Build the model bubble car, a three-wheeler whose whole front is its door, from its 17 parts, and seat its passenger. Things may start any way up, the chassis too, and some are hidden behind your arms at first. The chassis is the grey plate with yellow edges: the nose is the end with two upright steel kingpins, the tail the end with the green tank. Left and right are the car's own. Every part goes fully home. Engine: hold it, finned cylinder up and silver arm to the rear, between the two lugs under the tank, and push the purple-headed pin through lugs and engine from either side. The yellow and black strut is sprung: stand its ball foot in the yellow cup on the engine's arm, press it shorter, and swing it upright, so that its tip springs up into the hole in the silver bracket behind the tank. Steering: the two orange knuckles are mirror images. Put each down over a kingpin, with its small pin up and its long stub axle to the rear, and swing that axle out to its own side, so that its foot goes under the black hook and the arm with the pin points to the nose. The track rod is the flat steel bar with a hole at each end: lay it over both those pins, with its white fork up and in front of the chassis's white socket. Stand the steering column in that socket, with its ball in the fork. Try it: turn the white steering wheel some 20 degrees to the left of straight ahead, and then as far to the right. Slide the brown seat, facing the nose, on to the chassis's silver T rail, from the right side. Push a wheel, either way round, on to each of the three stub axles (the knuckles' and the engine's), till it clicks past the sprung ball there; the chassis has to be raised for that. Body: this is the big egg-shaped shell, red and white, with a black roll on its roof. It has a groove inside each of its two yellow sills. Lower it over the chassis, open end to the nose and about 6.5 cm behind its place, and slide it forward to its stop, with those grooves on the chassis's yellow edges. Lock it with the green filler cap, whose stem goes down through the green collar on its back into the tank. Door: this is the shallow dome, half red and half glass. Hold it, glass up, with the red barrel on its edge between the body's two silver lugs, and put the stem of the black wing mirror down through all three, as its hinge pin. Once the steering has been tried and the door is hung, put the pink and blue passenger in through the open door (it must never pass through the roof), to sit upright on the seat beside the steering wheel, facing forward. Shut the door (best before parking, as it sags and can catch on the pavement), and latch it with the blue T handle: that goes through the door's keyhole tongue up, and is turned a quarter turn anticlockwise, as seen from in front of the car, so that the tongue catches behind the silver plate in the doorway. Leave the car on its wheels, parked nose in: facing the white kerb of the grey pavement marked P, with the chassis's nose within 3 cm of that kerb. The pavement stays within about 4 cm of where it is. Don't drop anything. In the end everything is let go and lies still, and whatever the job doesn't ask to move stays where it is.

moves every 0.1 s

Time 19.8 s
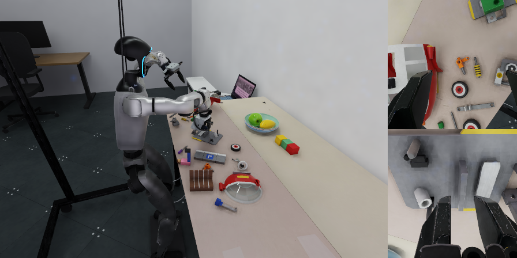C532 R520639462513597521416499554022e495582422 L484595504556580481432532434058e428576528

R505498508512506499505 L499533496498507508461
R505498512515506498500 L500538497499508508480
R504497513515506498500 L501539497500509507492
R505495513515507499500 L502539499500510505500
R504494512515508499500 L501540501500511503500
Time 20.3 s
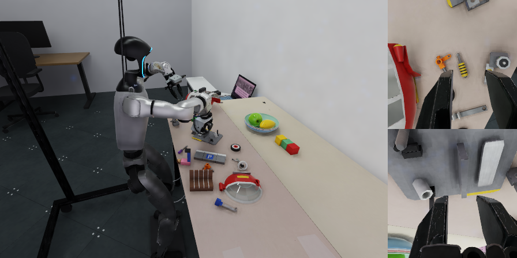C532 R522639465517591537422490562025e495586415 L484612503543586472422521441029e427584529

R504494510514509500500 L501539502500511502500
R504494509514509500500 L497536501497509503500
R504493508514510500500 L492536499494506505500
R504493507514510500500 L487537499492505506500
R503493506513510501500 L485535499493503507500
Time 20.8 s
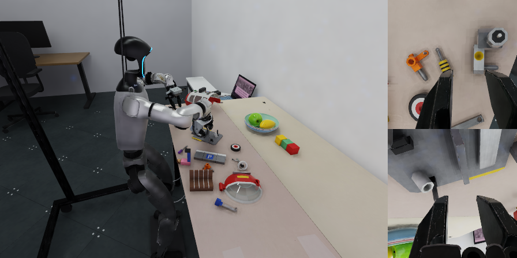C532 R524637466524584549432479570025e494590409 L480629504533586462416509447029e423593528

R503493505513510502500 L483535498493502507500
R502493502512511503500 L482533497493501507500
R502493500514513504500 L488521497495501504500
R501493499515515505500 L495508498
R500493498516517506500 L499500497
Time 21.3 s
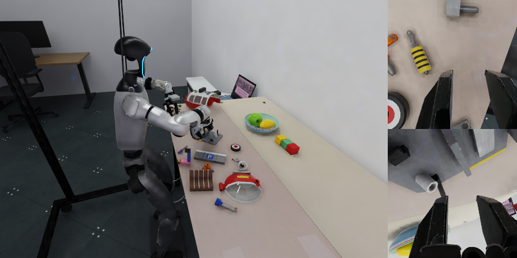C532 R524636465530577557448463577025e491594402 L475639505527586456416499446029e419597526

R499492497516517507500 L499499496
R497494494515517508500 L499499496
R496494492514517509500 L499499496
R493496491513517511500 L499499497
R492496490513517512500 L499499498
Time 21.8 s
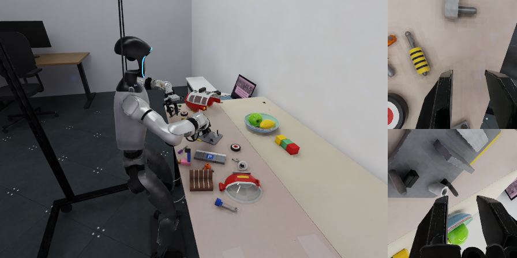C532 R522636460535571561475444579025e486599394 L475639504527585455415499447029e419597526

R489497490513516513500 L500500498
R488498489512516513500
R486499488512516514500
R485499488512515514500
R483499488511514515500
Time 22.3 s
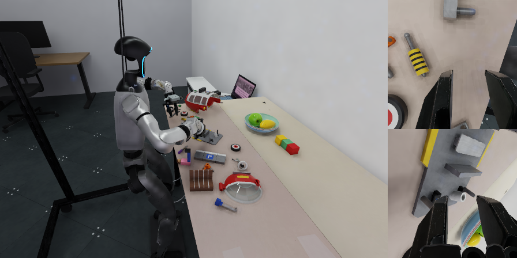C532 R516637454534569564506431572025e478601386 L475639504527585455415499447029e419597526

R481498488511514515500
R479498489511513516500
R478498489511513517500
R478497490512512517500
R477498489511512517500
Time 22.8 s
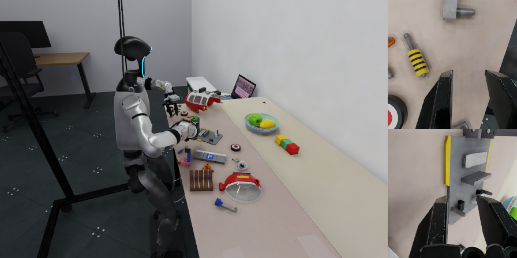C532 R506637448530568567536427558025e470600379 L475639504527585455415499447029e419597526

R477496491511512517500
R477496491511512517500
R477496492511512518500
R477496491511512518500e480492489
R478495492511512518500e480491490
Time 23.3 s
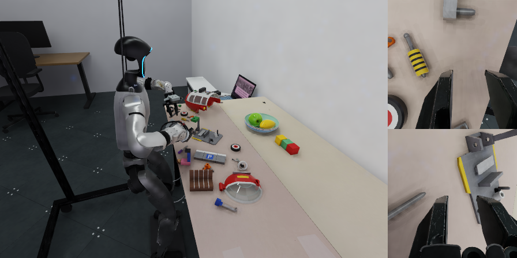C532 R497636444525564572564433538025e462595374 L475639504527585455415499447029e419597526

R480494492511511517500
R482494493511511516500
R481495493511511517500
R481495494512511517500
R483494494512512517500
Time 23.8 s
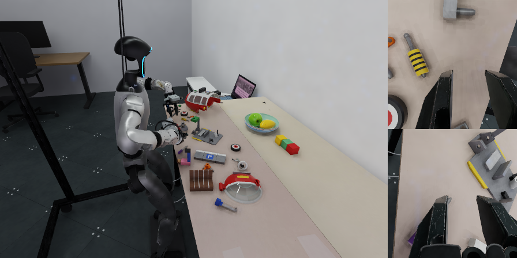C532 R490635439524559577583447515025e456589371 L475639504527585455415499447029e419597526

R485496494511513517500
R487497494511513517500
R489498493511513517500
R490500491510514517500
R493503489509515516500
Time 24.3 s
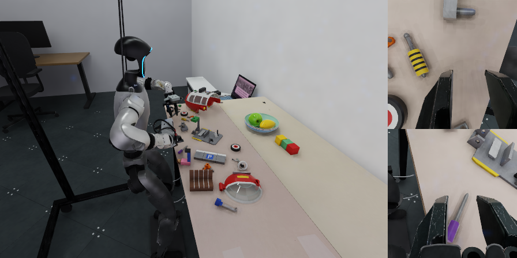C532 R485634436526554580594468491025e452584370 L475639504527585455415499447029e419597526

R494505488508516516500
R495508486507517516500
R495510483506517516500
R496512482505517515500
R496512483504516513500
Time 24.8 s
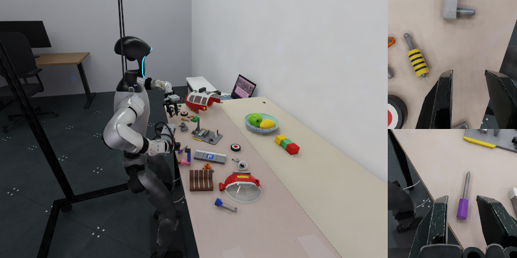C532 R485637429535552578593488466025e447584369 L475639504527585455415499447029e419597526

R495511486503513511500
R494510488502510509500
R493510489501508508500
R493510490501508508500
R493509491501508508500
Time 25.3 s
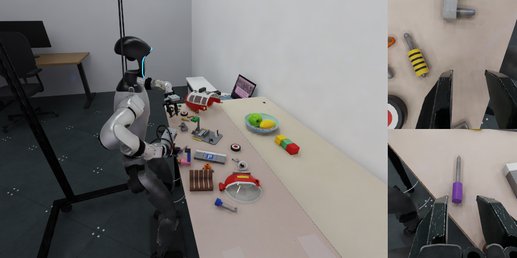C532 R486639425540553575589497454025e445584369 L475639504527585455415499447029e419597526

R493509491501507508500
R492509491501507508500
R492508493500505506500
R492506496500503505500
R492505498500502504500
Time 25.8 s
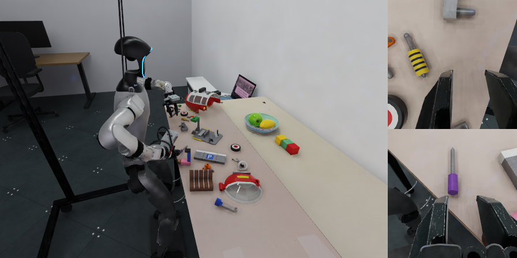C532 R486641423543554572586501449025e444584369 L475639504527585455415499447029e419597526

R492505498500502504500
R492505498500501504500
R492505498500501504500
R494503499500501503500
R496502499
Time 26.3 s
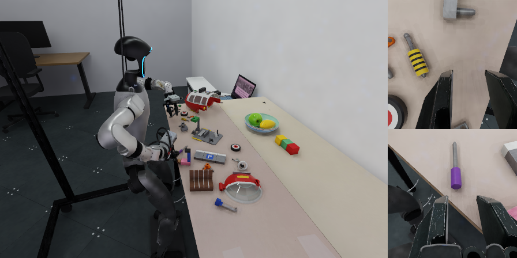C532 R484642422542555572585503448025e443584369 L475639504527585455415499447029e419597526

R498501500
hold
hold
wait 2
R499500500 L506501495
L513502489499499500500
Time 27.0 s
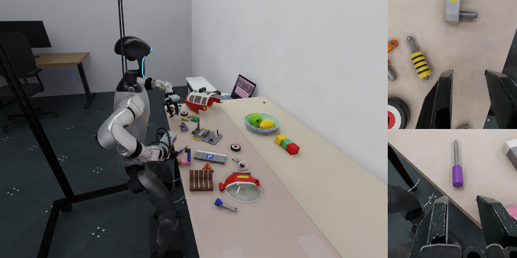C532 R484642422542556572585504447025e443584369 L477639503528585455415500447029e421598526

L518503482498500501500
L517505480498501503500
L513507481499501504500
L505507489500500504500
L503506492501501504500
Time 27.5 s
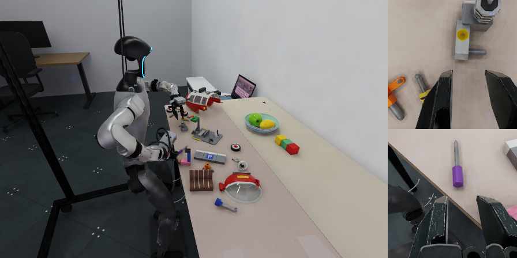C532 R484642422542555572585504447025e443584369 L484639495526584453414498448029e431601527

L506502492502502502500
L508500491502502501500
L505502494502501501500
L505502495502501501500
L505501495
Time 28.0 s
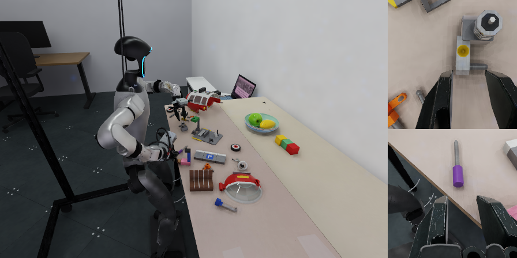C532 R483642422542555572585504447025e443584369 L487639492524585453413498451029e436602526

L506500495503501500500
L505500496
L504500497
L502501500
L502500501
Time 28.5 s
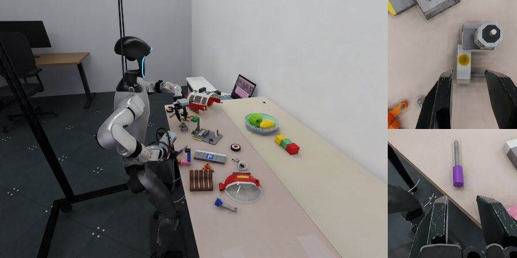C532 R483642422542555572585504447025e443584369 L488639490523586455412498452029e439603525

L502500501
L502500501
L502499501
L502499501
hold
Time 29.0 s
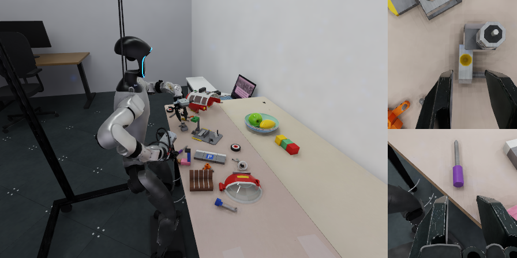C532 R483642422542555572585504447025e443584369 L489639490524586455412499452029e440603525

hold
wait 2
L502507497
L504512494499501500500
L504511495
L504510496
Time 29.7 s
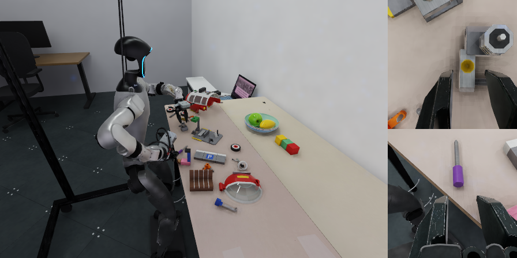C532 R483642422542555572585504447025e443584369 L490642488523586455412498452029e440605524

L503509496
L503509495499500499500
L503508496
L502506497
L501506497
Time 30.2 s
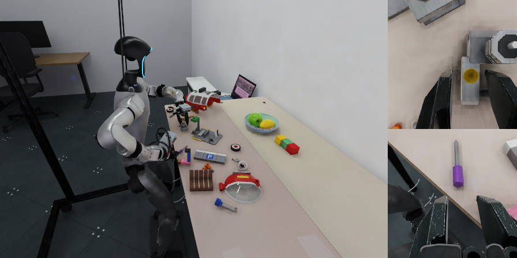C532 R483642422542555572585504447025e443584369 L491646487524586454412498452029e441607523

L501506497
L502507496
L501505497
L500502498500501499471
L500500499500501499471
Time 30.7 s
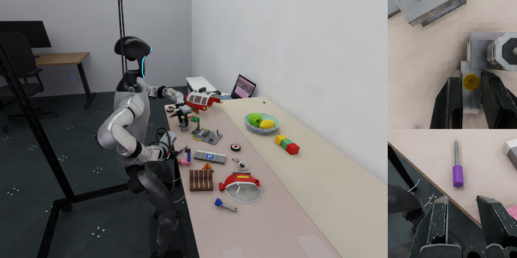C532 R483642422542555572585504447025e443584369 L491648486524586454412499452015e442608522

L500499499500501499484
L500499499500501500485
L499500499500501500485
L500500499500500500485
L500500500
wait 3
R499500499 L500494500
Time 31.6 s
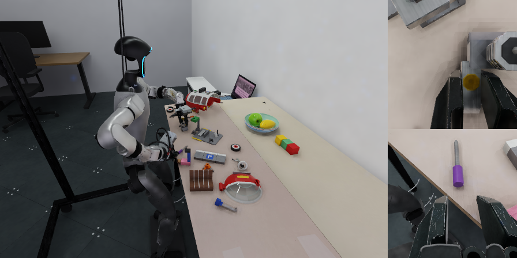C532 R483642422542555572585504447025e443584369 L491648486524586454412499452015e442608522

R499499499 L500490500
R499498498 L500488500
R500498499 L500488499
R501497499 L500489499
R501498499 L501490500
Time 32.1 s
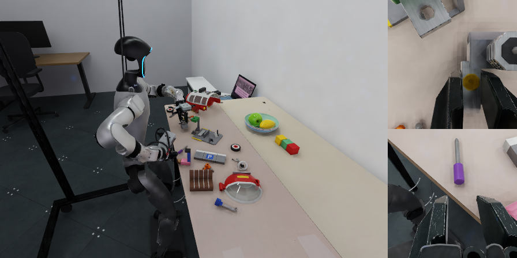C532 R483642422542556572585504447025e443584369 L491644486524586455412499452015e442606523

R502500501 L500493500
R503502503 L501496500
R502502503 L501498499
R499504500 L501498500
R498503500
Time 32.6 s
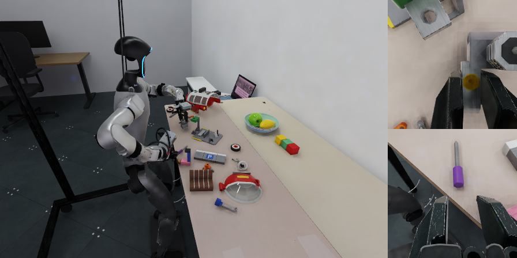C532 R483642422542555572585504447025e443584369 L491643486524586455412499452015e443606523

R499502500
hold
hold
hold
hold
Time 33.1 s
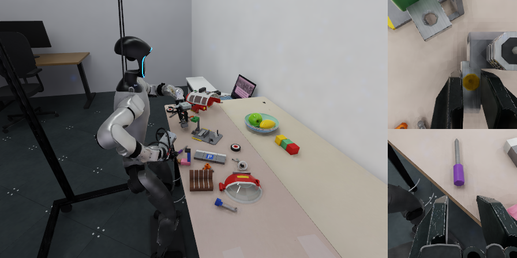C532 R483642422542556572585504447025e443585369 L491642486524586454412499452015e443606523

hold
hold
R504503507
R508506512501499500500
R506507510
R502509507
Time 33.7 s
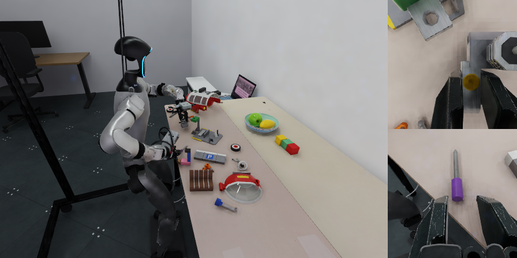C532 R486643426543554573585504448025e444589370 L491642486524586454412499452015e443606523

R502509506
R503507507500500501500
R502507506
R501505504
R502506503
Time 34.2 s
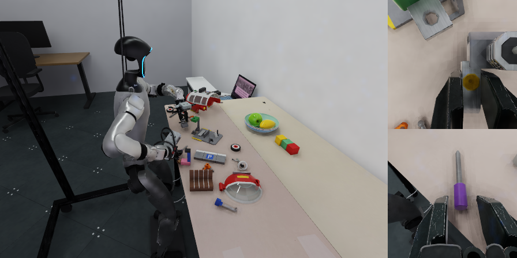C532 R487646429542554573585505448025e444594370 L491642486524586454412499452015e443606523

R502506504
R503506505
R502504502
R501503500499499501474
R500502499500499501474
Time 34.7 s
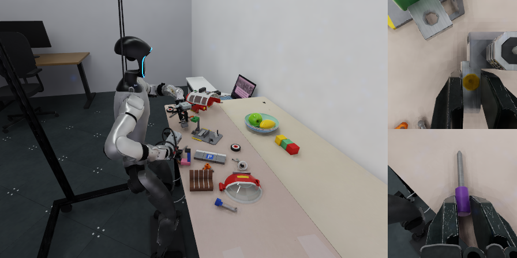C532 R488647431541554573585505448012e445596371 L491642486524586454412499452015e443606523

R500501499500500500487
R500501498500500500489
R500500498500500500489
R501500499500500500489
hold
